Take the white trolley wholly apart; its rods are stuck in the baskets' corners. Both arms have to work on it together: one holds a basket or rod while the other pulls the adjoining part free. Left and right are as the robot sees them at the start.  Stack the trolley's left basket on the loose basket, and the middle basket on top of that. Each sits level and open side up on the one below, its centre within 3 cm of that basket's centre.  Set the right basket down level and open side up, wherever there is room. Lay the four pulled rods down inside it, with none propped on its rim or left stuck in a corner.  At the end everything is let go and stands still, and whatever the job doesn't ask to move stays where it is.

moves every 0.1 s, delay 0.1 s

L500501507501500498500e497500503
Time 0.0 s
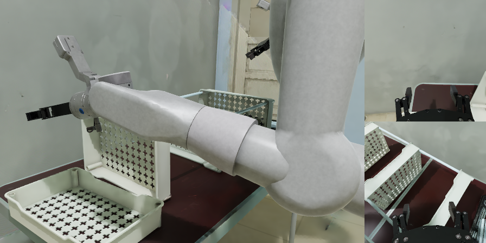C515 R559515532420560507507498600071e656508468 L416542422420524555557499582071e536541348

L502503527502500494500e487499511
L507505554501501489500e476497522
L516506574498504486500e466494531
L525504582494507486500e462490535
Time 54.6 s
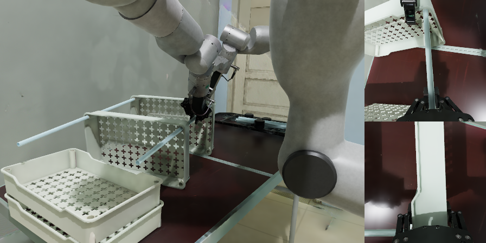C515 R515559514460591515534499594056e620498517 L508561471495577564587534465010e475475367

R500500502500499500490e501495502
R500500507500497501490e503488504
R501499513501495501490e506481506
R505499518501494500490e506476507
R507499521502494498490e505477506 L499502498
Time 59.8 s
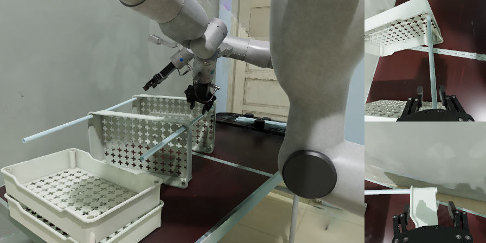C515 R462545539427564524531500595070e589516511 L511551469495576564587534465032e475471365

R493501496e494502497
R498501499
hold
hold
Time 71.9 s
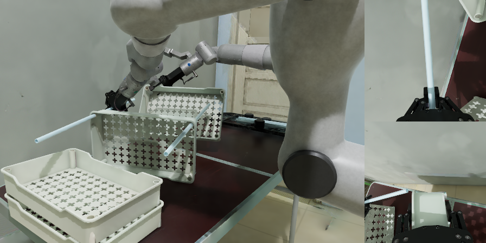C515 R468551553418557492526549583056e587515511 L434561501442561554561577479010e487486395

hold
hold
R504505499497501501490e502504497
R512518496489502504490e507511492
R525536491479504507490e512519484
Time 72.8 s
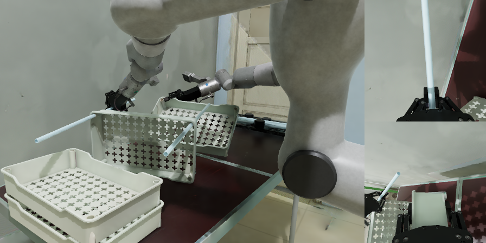C515 R486568550407532482520584550056e595526501 L434561501442561554561577479010e487486395

R582551499475518511490e531519468
R572539500481516509490e526513474
R548525499489511505490e517507483
R520511499496505501490e508503492
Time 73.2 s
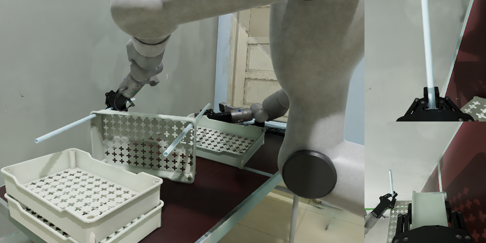C515 R516585550401512498512598515056e605532491 L434561501442561554561577479010e487486395

R505502499
hold
hold
hold
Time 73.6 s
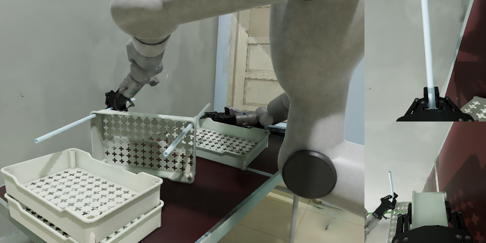C515 R517586550401512499512598515056e607533489 L434561501442561554561577479010e487486395

R501500500500500500515
R501499500500500500515
R501499500500500500513
hold
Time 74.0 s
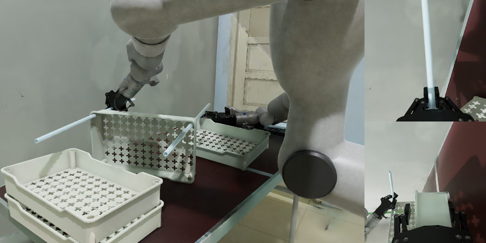C515 R518586550401512499512598515068e607533489 L434561501442561554561577479010e487486395

hold
hold
R502501502502500498500e503498502
R507505509509499493500e511495504
R513509517517499486500e521490508
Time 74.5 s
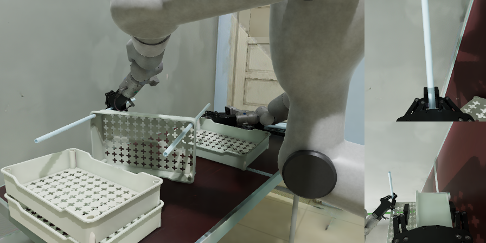C515 R518586551401514499514597517070e609532489 L434561501442561554561577479010e487486395

R517508522522499482500e531486510
R517507519524498481500e535481511
R515506515522499482500e534479511
R513505508518499485500e530479510
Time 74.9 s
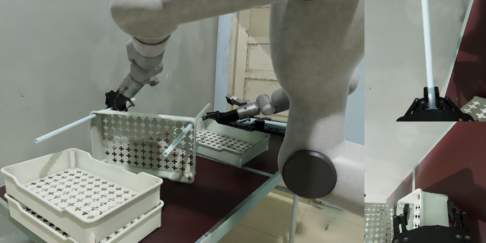C515 R523589560407537508536582545070e619527493 L434561501442561554561577479010e487486395

R510505502513499488500e523481509
R507505499508499492500e514487506
R503502498503499496500e506494503
R501501498
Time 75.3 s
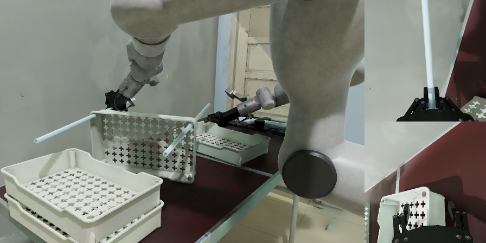C515 R526590561413548515547567557070e627521496 L434561501442561554561577479010e487486395

R501500499
R501501500
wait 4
R490490512500503501500e495499505
R472471532500509503500e486498513
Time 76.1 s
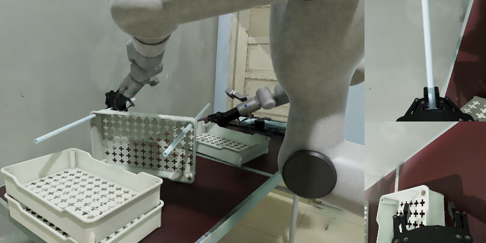C515 R526590563414548516548567556070e627520497 L434561501442561554561577479010e487486395

R468464535500510504500e484497515
R480476518500504503500e491498508
R494493504
hold
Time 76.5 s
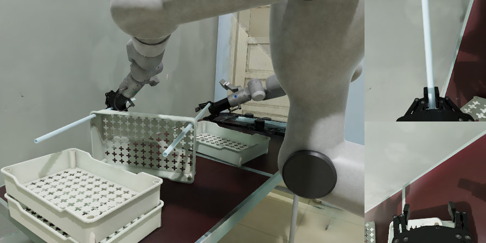C515 R517581572414545523550569552070e623520500 L434561501442561554561577479010e487486395

hold
hold
R498500501e499501500
R492500503499503500500e495502501
R483499506498506501500e489504502
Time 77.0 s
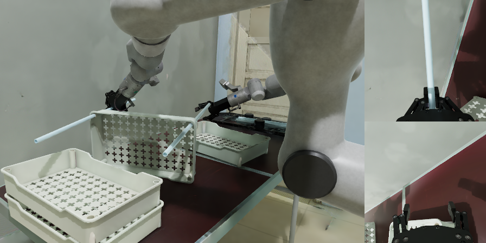C515 R517581573415546525552569550070e622520500 L434561501442561554561577479010e487486395

R473497506497508502500e483507502
R465496508496510502500e476508503
R458495507494511503500e471507504
R452493505492512503500e466506506
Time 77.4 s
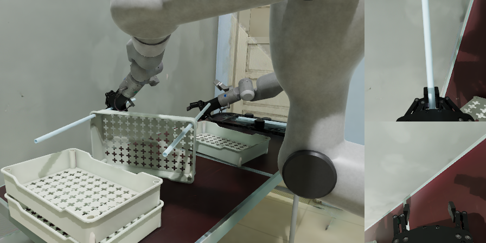C515 R507581576418547533557572540070e615522501 L434561501442561554561577479010e487486395

R448491501490512501500e462504506
R444488496489511500500e458502507
R441485490487510500500e455499507
R441483482486509499500e454495507
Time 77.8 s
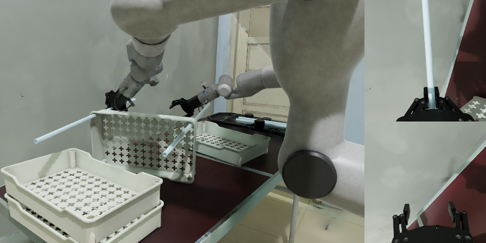C515 R485579575426555539564576514070e598523504 L434561501442561554561577479010e487486395

R442479475485508497500e454490507
R444476468485506495500e454486507
R448472463486504495500e455483506
R454469459486502494500e458480505
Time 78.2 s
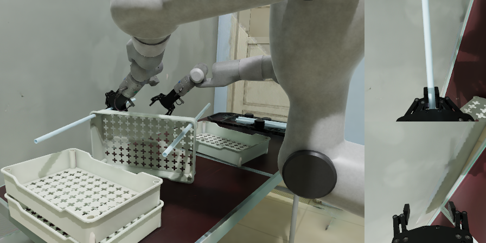C515 R465573563436569533570570489070e581518507 L434561501442561554561577479010e487486395

R461468457487500493500e461478504
R467466458488499493500e464477503
R475468460490499493500e469477502
R481470465492498493500e474479501
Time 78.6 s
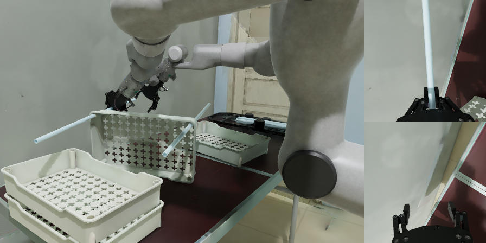C515 R455564548444581520578559478070e568511508 L434561501442561554561577479010e487486395

R486475470493498494500e479482500
R490480477495499496500e485486500
R494487486498499498500e492492500
R497494494e497497500
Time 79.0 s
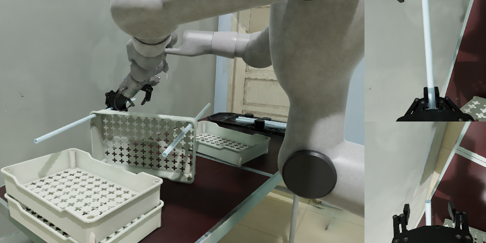C515 R451555537451586512583550475070e561505509 L434561501442561554561577479010e487486395

R498499497
R499500497
R499500497
R499500497
R499500498
R499500498
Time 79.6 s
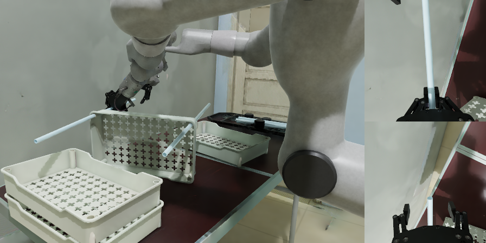C515 R450554537451586512583550475070e560504509 L434561501442561554561577479010e487486395

hold
hold
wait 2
R497506499500501500500e497500498
R492517499502503499500e492499495
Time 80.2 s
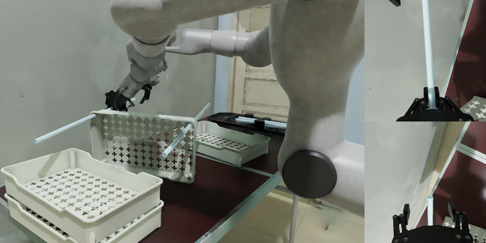C515 R450555536451586512583550474070e559504508 L434561501442561554561577479010e487486395

R491519498503503499500e490499494
R495509498e495499497
hold
hold
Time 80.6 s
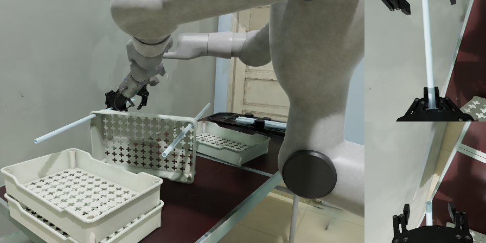C515 R447560535452587515582550473070e557504507 L434561501442561554561577479010e487486395

hold
hold
R500500501500500500460
R500501501500500500460
R500501501500500500460
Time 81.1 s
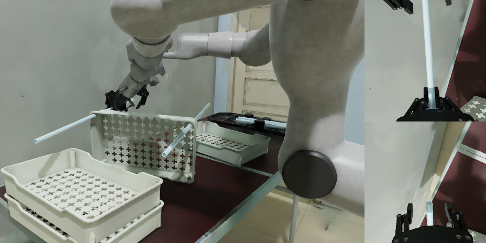C515 R447560536452586515582550473039e557504507 L434561501442561554561577479010e487486395

R500500500500500500461e499505496
R500500499500500500473e499505496
R499502496499500500489
R499501497500499500491
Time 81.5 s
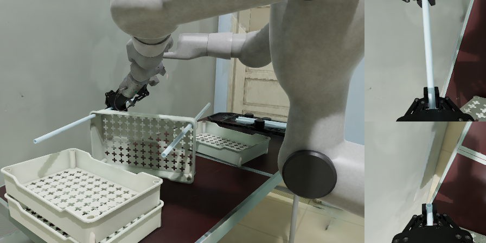C515 R448560536452586516582550473009e557504506 L434561501442561554561577479010e487486395

R499500498500499500492
R499500498500499500492
hold
hold
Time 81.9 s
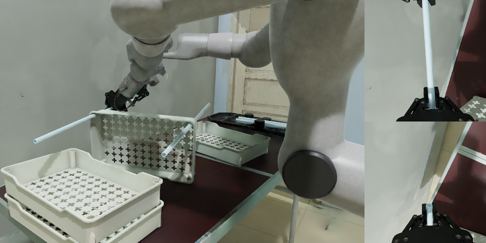C515 R447560536452586516582550473009e557504506 L434561501442561554561577479010e487486395

hold
L501500500500501500540
L501499500500501500540
L511484495500500500540
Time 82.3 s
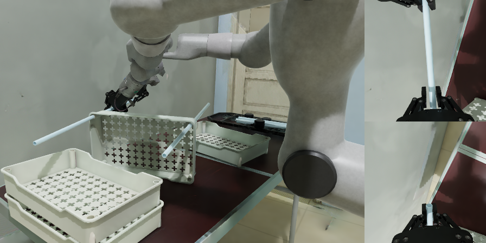C515 R447560534452587514583550474009e557505506 L435560502443561555560577479038e486485394

R502499505 L519470490500499500533
R502499505 L513476495500500500520
R502500505 L503492499500500500510
R501500503 L499500498
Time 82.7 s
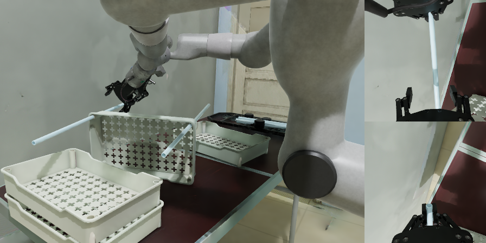C515 R447560535452587515583550474009e557505506 L440552500442560555560577479070e484481391

R501500502 L500501498
hold
L499501498
hold
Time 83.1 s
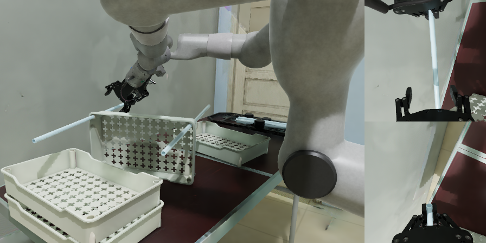C515 R447560535452587515582550474009e557505506 L440552500442561554560577479070e484481391

hold
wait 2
L501501501502500498500e499500499
L504503502507498493500e498500496
L504503502513494489500e497500494
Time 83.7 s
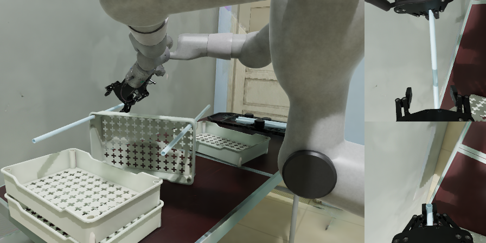C515 R447560536452586515582550474009e557505506 L441553500444561557565574484070e483481390

L500503500515491488500e496501493
L497501498514491489500e497501493
L496501497509493493500e498500495
L497501498503497498500e499500498
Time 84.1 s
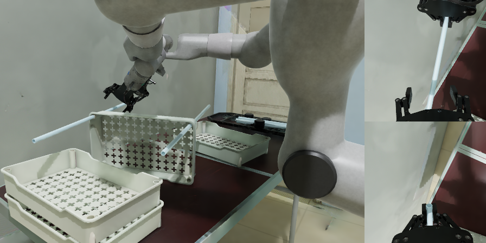C515 R447560536452586515582550474009e557505506 L441553500446558561576565505070e482481388

hold
hold
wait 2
L500499501501500499500e500500500
L502495504504498498500e500499500
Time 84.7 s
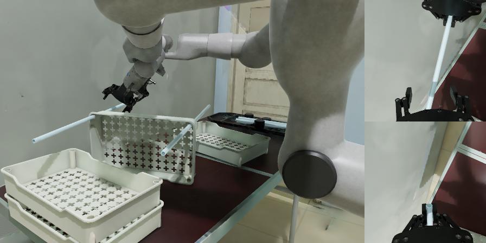C515 R447560536452586515582550474009e557505506 L441553500446558562577564507070e482481387

L503490506508496496500e500498500
L505484510512494494500e500496500
L504480509514491493500e500495501
L502479507516488492500e500495501
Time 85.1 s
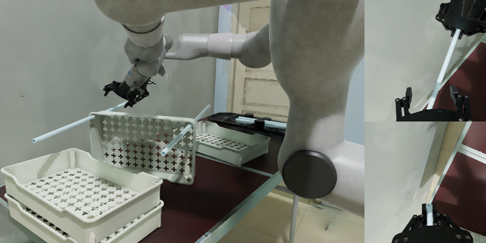C515 R447560536452586515582550474009e557505506 L441549502445553564580556522070e482481387

L501479504517486490500e500494501
L498481498516483489500e500494501
L495484491515480488500e500493502
L496489485514478487500e500493502
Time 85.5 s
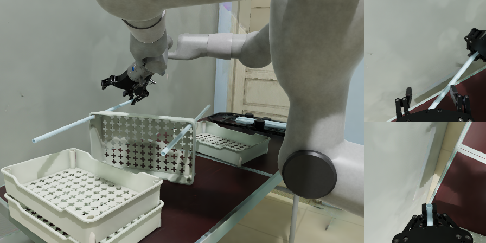C515 R447560536452586515582550474009e557505506 L440541501437547562577535553070e482479388

L496495479512477487500e500493502
L498502473509476487500e500494502
L500506469505476487500e501494502
L505510469503478488500e500495502
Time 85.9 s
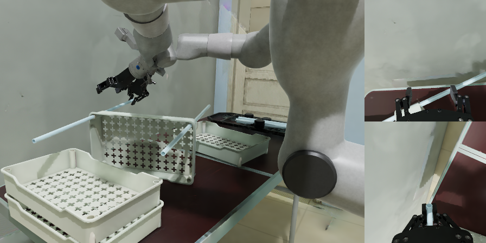C515 R447560536452586515582550474009e557505506 L437541490427552543556511582070e482476388

L508509472503481489500e500495501
L510510475501485491500e500496501
L507507480500489493500e500496501
L505504489500493496500e500498501
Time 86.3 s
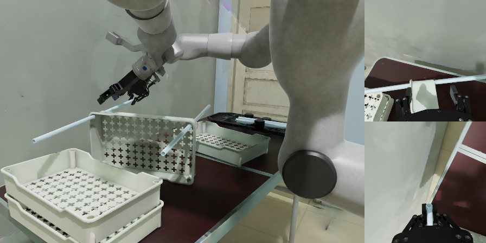C515 R447560536452586515582550474009e557505506 L440546478426563525533502594070e482475389

L501500496e500499501
hold
hold
hold
